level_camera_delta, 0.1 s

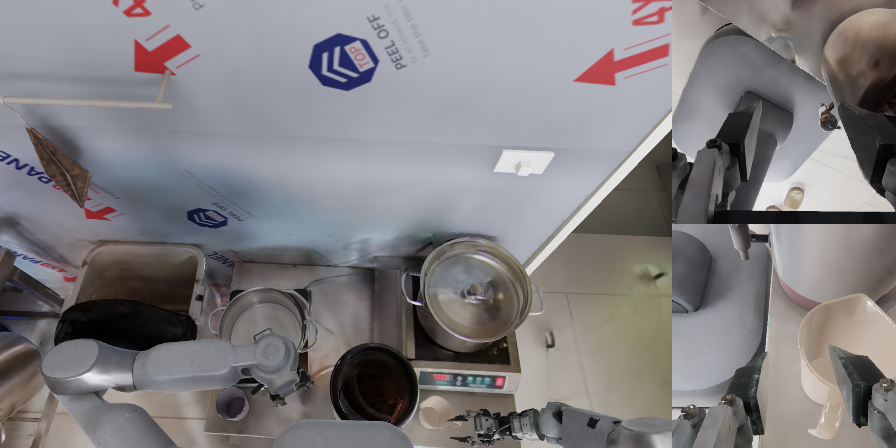R 345 1386 123, -72 69 2, -5 -8 100, 43. L -88 1152 175, 7 100 -7, 87 -2 49, 52. Camera 1550, 1 87 50, 100 -1 0

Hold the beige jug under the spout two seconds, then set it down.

R499501501500500500499 L500500500500500500501
